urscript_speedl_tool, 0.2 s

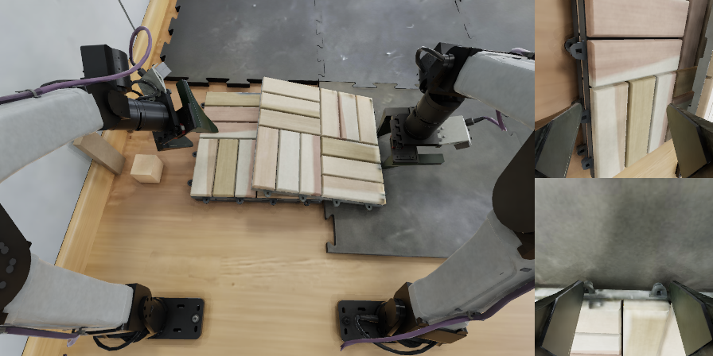R 281 523 304, 9 100 2, -7 3 -100, 87. L -159 477 318, 54 71 45, 79 -61 2, 87. Camera 560, -1 92 40, 100 1 0

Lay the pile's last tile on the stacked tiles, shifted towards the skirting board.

speedl(in_tool([-0.001, -0.001, -0.039, -0.03, -0.01, 0.01]), a=5) # right
rq_move(0) # right
speedl(in_tool([0.000, 0.000, 0.000, 0.00, 0.00, 0.00]), a=5) # left
rq_move(0) # left
